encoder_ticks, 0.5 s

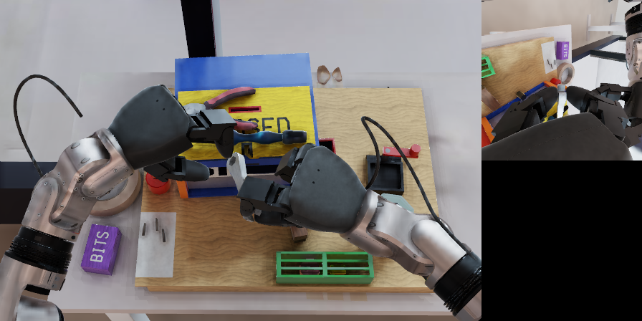R joints -46 -50 51 -1 -22 -27 -25, 282 8 211, 10 73 -68, 4 68 74, 9, tips -10 69 124, -10 87 122, -47 34 57. L joints -45 44 -22 15 12 -31 -19, 335 57 225, -14 -65 -75, 43 -72 55, 25, tips 25 60 120, 28 92 125, 51 33 44. Camera 3 2 892, 45 3 -89, 4 -100 -1
1520,1475,2624,2033,1794,1741,1767,9,-10,69,124,-10,87,122,-47,34,57,1538,2545,1796,2217,2190,1693,1832,25,25,60,120,28,92,125,51,33,44

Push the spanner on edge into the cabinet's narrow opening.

1474,1518,2688,1965,1656,1868,1911,0,-10,69,124,-10,87,122,-47,34,57,1816,2712,1956,1962,2130,1946,1861,32,25,60,120,28,92,125,51,33,44
